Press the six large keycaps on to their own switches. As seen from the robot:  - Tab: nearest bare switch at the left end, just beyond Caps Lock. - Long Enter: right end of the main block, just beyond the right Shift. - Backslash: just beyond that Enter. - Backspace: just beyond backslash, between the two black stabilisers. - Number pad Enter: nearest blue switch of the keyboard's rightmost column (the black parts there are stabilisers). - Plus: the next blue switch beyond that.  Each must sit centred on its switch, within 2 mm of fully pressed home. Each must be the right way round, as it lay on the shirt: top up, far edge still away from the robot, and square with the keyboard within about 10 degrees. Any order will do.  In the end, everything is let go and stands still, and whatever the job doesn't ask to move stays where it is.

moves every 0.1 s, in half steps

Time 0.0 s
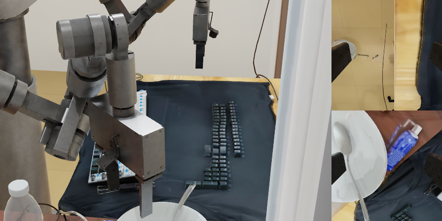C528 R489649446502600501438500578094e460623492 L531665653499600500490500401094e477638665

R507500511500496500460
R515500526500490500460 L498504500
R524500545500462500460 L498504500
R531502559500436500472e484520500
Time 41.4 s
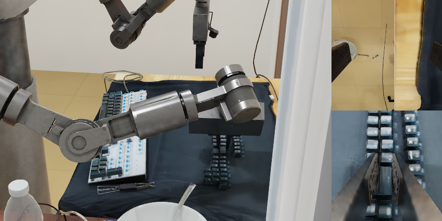C528 R540672535504582557600500493015e467624461 L531665653499600500490500401094e477638665

R500500500500500500495
R500500500500500500495
R500500500500500500495
R502488500500500500507
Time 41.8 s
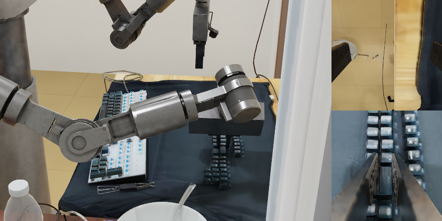C528 R540672535504582557600500493014e467624461 L531665653499600500490500401094e477638665

R502476502
R502464500
R502458498500498498500
R460460501499496494500
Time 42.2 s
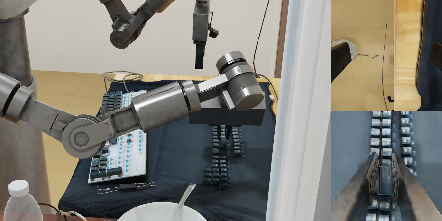C528 R539664536505582557600498494014e467624461 L531665653499600500490500401094e477638665

R418464506499496492500e449558498
R398484508499496492500e434570506
R395490513501496492500
R393494511499494494500
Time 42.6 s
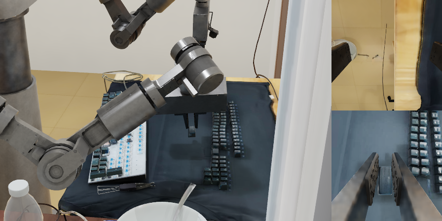C528 R518659538508582557600492497014e456636460 L531665653499600500490500401094e477638665

R394494509499496494500
R395494511499496492500
R393494513499494492500
R393496513501494492500e435542512
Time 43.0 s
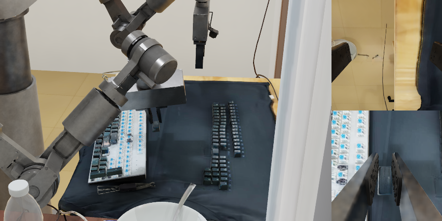C528 R496658541511582557599486501014e444645459 L531665653499600500490500401094e477638665

R393498513501496492500e431542514
R421506510500498496500
R449512508500496496500
R476516503
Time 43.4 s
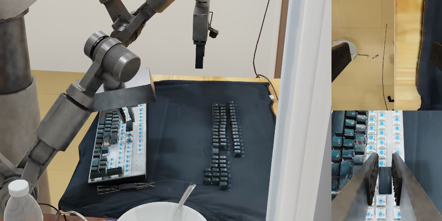C528 R481659543513581557598483503014e434651460 L531665653499600500490500401094e477638665

R492520501
R500514498
R500510500
R500504500
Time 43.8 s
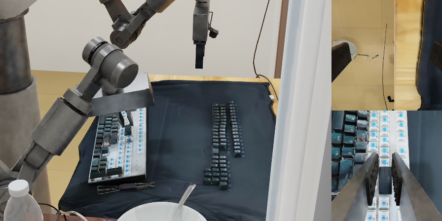C528 R481661543513581557598482503014e432652459 L531665653499600500490500401094e477638665

hold
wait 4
R500506500
R500514500
R500514500
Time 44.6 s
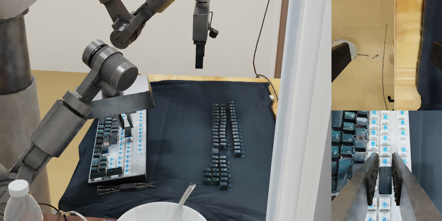C528 R481663543513581557598482503014e431652459 L531665653499600500490500401094e477638665

R502512500
R502510500
R500508500
R500506500
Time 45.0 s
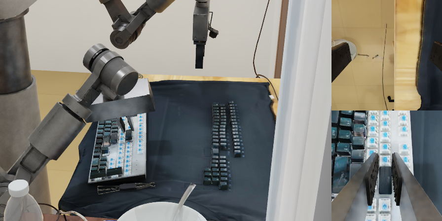C528 R481665543513581557598482503014e429653458 L531665653499600500490500401094e477638665

hold
hold
hold
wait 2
R500500500502500502514
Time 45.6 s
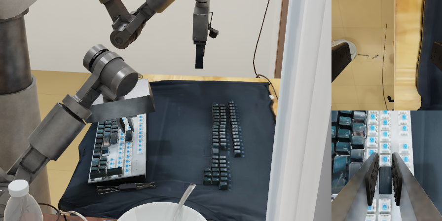C528 R481665543513581557598482503018e430653458 L531665653499600500490500401094e477638665

R500500500502500502507
R504486501498500500500
R510472503
R530468496490504501500
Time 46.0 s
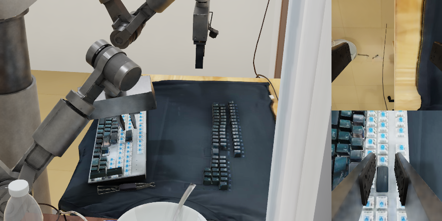C528 R483662542512582555599484503021e434650460 L531665653499600500490500401094e477638665

R547470488482506504500
R578482480477506507507
R600496474471508510507
R607504471469510508500
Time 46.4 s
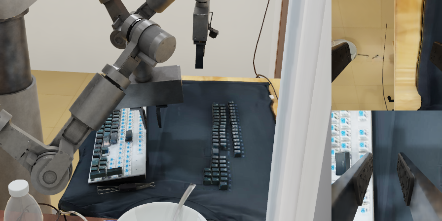C528 R500660537509592539600490500027e452638465 L531665653499600500490500401094e477638665

R607508471469508508500
R607510471469508508500
R607508473469510508500e569418552
R605510473467508508500e562414563
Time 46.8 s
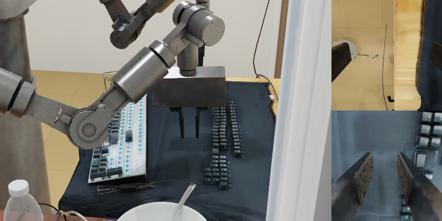C528 R522663530504599515600496495027e468622473 L531665653499600500490500401094e477638665

R604512475469508510500
R575518485477508507500
R544522495484504504500
R516522502492500501500
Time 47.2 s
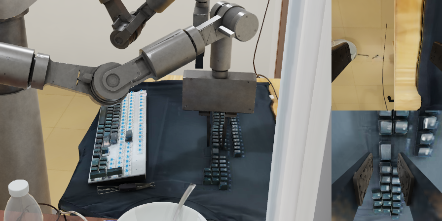C528 R535668527500600500600500491027e476609482 L531665653499600500490500401094e477638665

R503518506e489510522
R497516504e486514518
R497510504
R500504502
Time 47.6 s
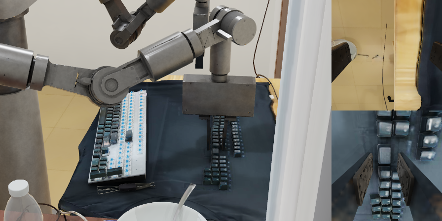C528 R535671528500600499600500491027e474610485 L531665653499600500490500401094e477638665

hold
hold
hold
R500504502
R499510504
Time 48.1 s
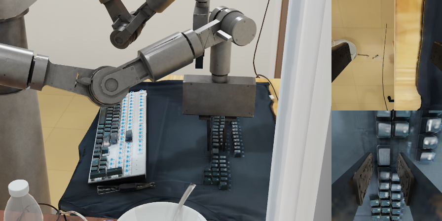C528 R535671528500600500600500491027e474610485 L531665653499600500490500401094e477638665

R499512504
R499512504
R500508504
R500506502
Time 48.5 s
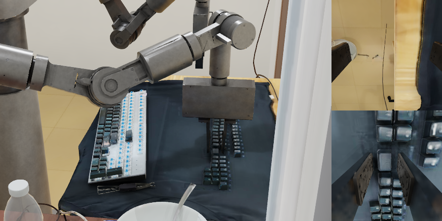C528 R535673529500600500600500491027e473611486 L531665653499600500490500401094e477638665

R500506500e491508509
R498504502e491508511
R497504504502502500495
R500502502500500500495
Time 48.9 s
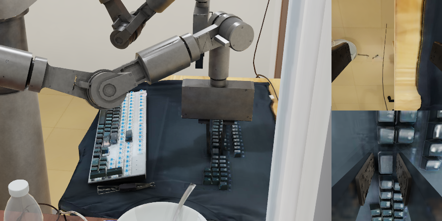C528 R535674530500600500600500491024e472612487 L531665653499600500490500401094e477638665

R500500500500500500494
R500498500500500500494
R500500500500500500494
R500500500500500500494
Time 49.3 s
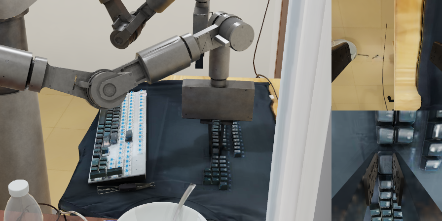C528 R535674530500600500600500491016e472612487 L531665653499600500490500401094e477638665

R500500500500500500494
R500500500500500500495
R500500498500500500495
R500490500500500500495
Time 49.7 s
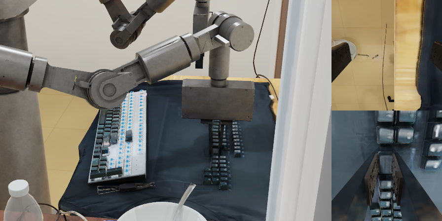C528 R535674530500600500600500491015e473612487 L531665653499600500490500401094e477638665

R498478500500500500507
R494468501
R490462499500498496500
R458458503499496494500
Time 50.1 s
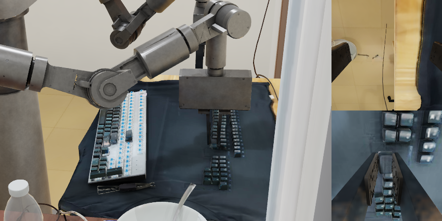C528 R532666530502600500600498492015e472613487 L531665653499600500490500401094e477638665

R424458505499496494500
R404474510501494494500e450568502
R398490508501494492500e442572507
R395498511501496492500
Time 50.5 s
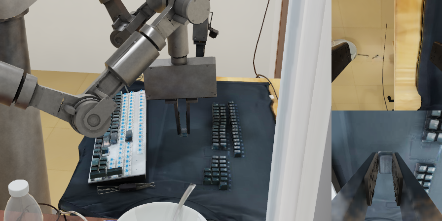C528 R513661532508600500600492496015e463625486 L531665653499600500490500401094e477638665

R397498513499494494500
R397496515499494494500
R395496515499494492500
R395498515499494492500
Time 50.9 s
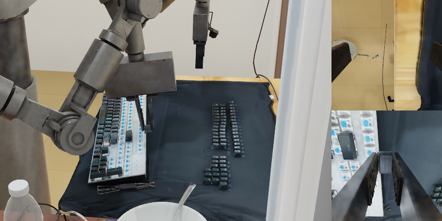C528 R491660535514599500599486500015e453635488 L531665653499600500490500401094e477638665

R395500513501494492500e462532503
R422508507501496496500e473524491
R450516502500496498500
R476518501
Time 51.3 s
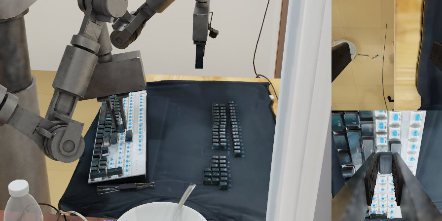C528 R477662537517599501599483503015e447640487 L531665653499600500490500401094e477638665

R492520501
R502514500e506500483
R500510500e512496482
R502504498
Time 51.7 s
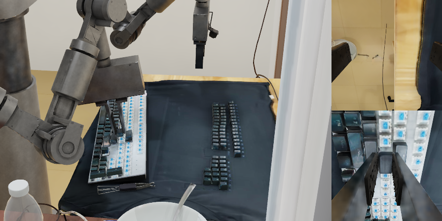C528 R476664537517599501598483503015e447641485 L531665653499600500490500401094e477638665

hold
hold
hold
R502506502
R502510502
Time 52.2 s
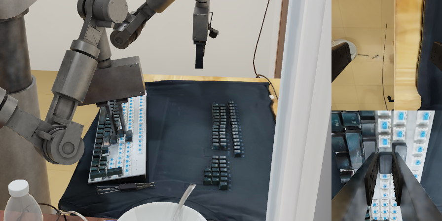C528 R477665537517599501598483503015e447641484 L531665653499600500490500401094e477638665

R502508500
R502508500
R502506500e512494486
Re516492484
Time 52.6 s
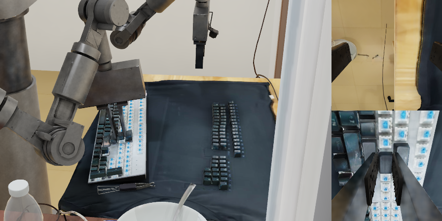C528 R477667537517599501599483503015e447641483 L531665653499600500490500401094e477638665

hold
hold
hold
hold
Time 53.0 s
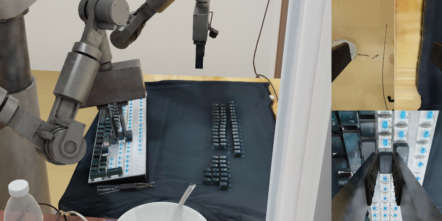C528 R477667537517599501599483503015e448640482 L531665653499600500490500401094e477638665

R500500500500500500514
R500500500500500500507
R498490502
R498480502
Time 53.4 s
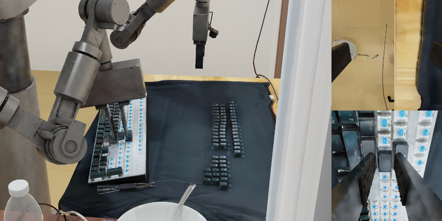C528 R477666536517599500599483503022e449640482 L531665653499600500490500401094e477638665

R500486498500500500484e521486493
R501496494500500500484e520488483
R501504494
R500506500
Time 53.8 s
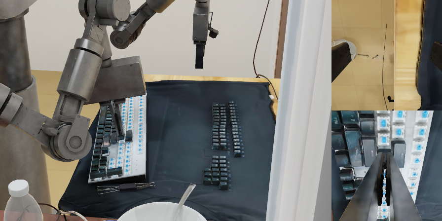C528 R477665536517599501599483503001e451638481 L531665653499600500490500401094e477638665

R500508500
R502510500
R502510500e510496487
R500508500e512494484
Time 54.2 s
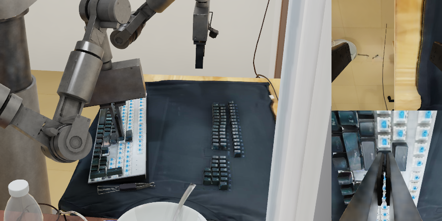C528 R477666537517599501599483503001e452638479 L531665653499600500490500401094e477638665

R502506498
R502504500
hold
hold
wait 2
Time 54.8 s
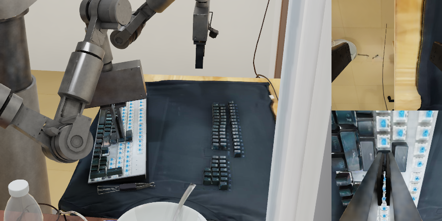C528 R477667536517599501599483503001e453638478 L531665653499600500490500401094e477637665

R504488501 L501496488500504500460
R508474503 L503490475500506502460
R522460495500500498540 L507484457501526506460
R531452490500500500540 L509476442503546508470
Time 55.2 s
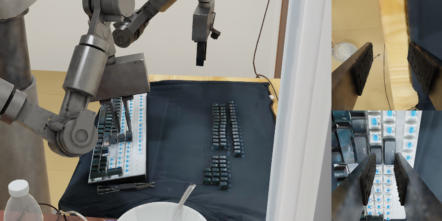C528 R480661535517599501598483503031e456634479 L532663646496600502476501403033e481634662

R540456483500500500540 L515478424503562512485
R548464478500500500540 L519482411504572514500
R550468478500500500535e538464477 L521488405506576513500
R550468478500500500515e538464477 L519494405506576513500e553438469
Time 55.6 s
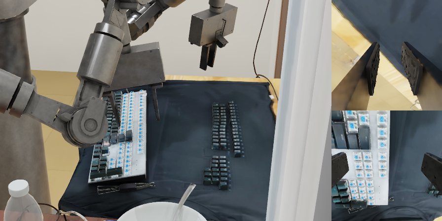C528 R490654532517599501599483503088e463628477 L535661628489599510429499430024e491624655

R540474483 L519498405504574514500e550434464
R529482486 L519498409504574514500
R513492492 L519500407504574514500
R504498498 L519504405506574513500
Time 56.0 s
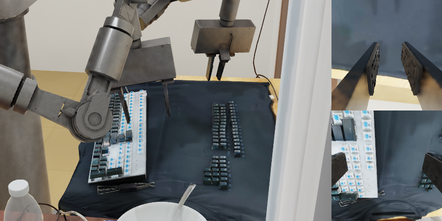C528 R495650529517599501598483503090e467624475 L539661608486597520403490479024e499611645

L513512428505556509500
L506518453503538506500
L501522478500518504500
L497522490e502496502
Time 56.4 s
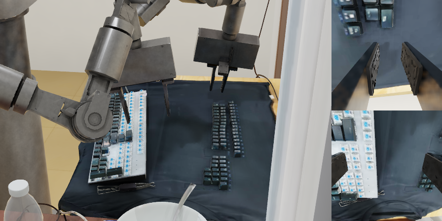C528 R495650529517599501598483503090e467624475 L540665599487596525401486503024e501604636

L498516496e503498508
L500510500
L500504500
hold
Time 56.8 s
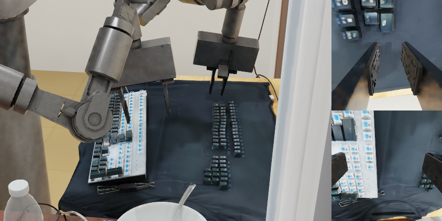C528 R495650529517599501598483503090e467624475 L540667599487596525401486503024e501604637

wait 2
L499508494
L499518488
L499520490
L499518492
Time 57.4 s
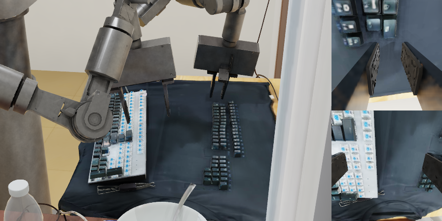C528 R495650529517599501598483503090e467624475 L540670597488596525401487502024e501604636

L500512496
L500508496
L500504498
hold
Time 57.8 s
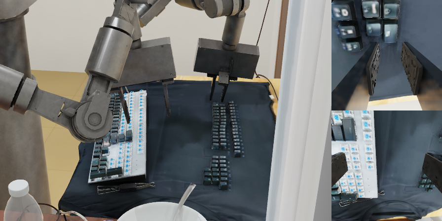C528 R495650529517599501598483503090e467624475 L540671597487596525401487502024e501605635

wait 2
L500504500
L500506498500502500500
L498510498
L498512498
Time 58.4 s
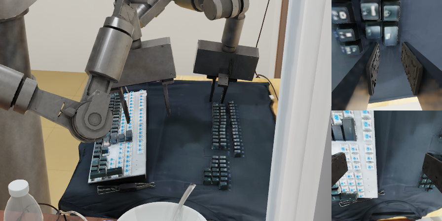C528 R495650529517599501598483503090e467624475 L540673597488596525401487503024e500605635

L498510498
L500508500
L500504500
L500504498
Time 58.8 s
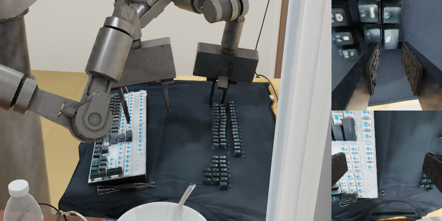C528 R495650529517599501598483503090e467624475 L540674596488596525401486503024e500606635

L500502498500500500495
L500502500500500500495
L500500500500500500494
L500500500500500500494
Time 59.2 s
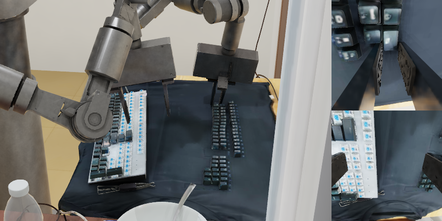C528 R495650529517599501598483503090e467624475 L540674596488596525401486503016e500606635

L500500500500500500494
L500500500500500500494
L500500500500500500495
L500490502500500500495
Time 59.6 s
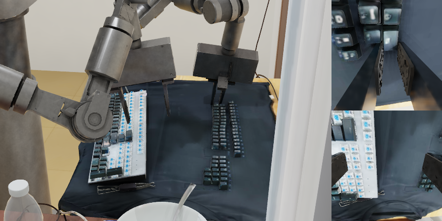C528 R495650529517599501598483503090e467624475 L540674596488596525401486503015e500606635

L499480504500500500507
L496468502
L492458501500498498500
L454454506500498496500
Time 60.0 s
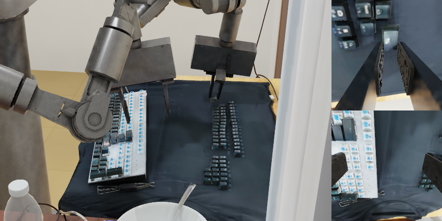C528 R495650529517599501598483503090e467624475 L537667596489596525401488503015e500607636

L419456510500498496500
L395476515501496496500
L385488514501496494500
L378496511500498496500
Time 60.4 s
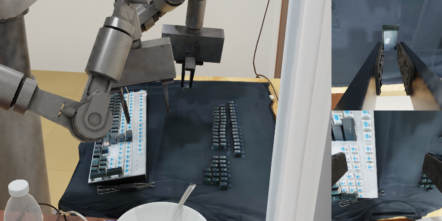C528 R495650529517599501598483503090e467624475 L515661599492597525400492499015e492620640

L376496509500498496500
L378496511499498494500e454554500
L378496511500498496500e455546497
L379496515501498496500
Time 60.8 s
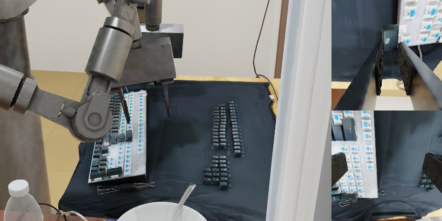C528 R495650529517599501598483503090e467624475 L490660602496597525400497496015e482631639

L378498511500498496500
L410506507500498496500e485516506
L444514507e499504512
L478518505
